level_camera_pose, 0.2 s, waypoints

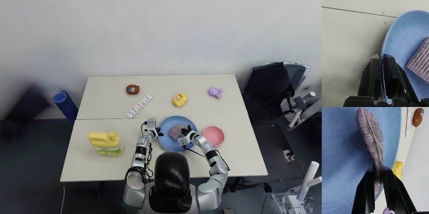R 145 1040 508, -46 61 65, -31 -79 52, 10. L -5 1067 532, 38 64 67, 91 -37 -16, 4. Camera 1098, 1 84 55, 100 -1 0
R536760377454561565469421552010 L499767383538564567591463484004

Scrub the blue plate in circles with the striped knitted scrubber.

R533760378455561565468421552000 L499767383538564567591463484000
